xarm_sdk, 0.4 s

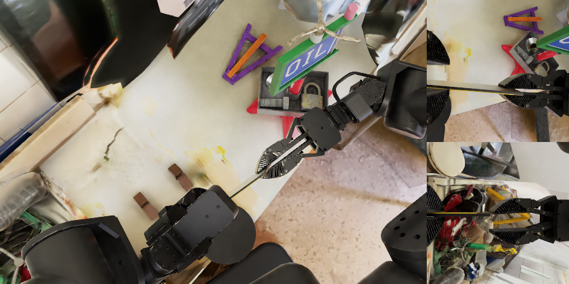R 261 -186 235, -2 99 -14, 98 5 20, 4. L 258 -64 284, 21 -57 -79, -98 -13 -17, 27. Camera 146 6 1040, 25 -18 -95, -57 -82 0
right.set_servo_cartesian([260.9, -186.3, 235.1, 124.7, -76.2, 147.2])
right.set_gripper_position(34)
left.set_servo_cartesian([258.4, -63.8, 283.6, -168.1, -35.9, -89.3])
left.set_gripper_position(217)

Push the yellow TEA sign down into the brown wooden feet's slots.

right.set_servo_cartesian([265.9, -181.3, 233.5, 120.6, -77.5, 152.2])
right.set_gripper_position(0)
left.set_servo_cartesian([254.3, -71.0, 287.9, -167.6, -36.1, -91.6])
left.set_gripper_position(212)
